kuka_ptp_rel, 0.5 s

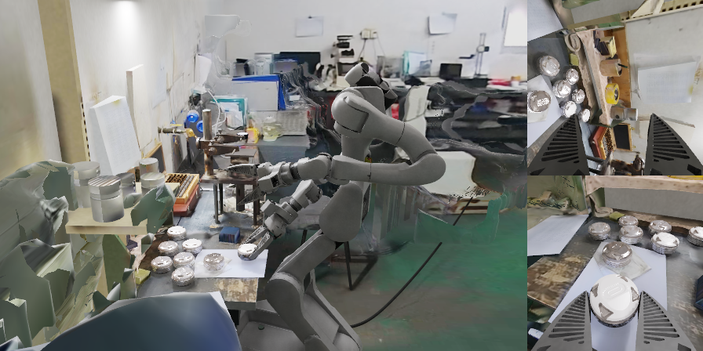R joints -81 -29 -66 -116 38 -37 -35, 353 151 56, 56 48 -67, 65 -76 0, 85. L joints 154 -17 -14 -165 -98 22 25, 364 252 362, 94 -2 -35, 35 -3 94, 119. Camera -328 1662 974, 36 -87 -34, -92 -38 0

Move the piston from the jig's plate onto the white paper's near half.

R: PTP_REL {A1 -0.13, A2 1.43, A3 -0.33, A4 3.72, A5 -1.71, A6 2.03, A7 1.57}
R: GRIP(43.9)
L: GRIP(119.3)
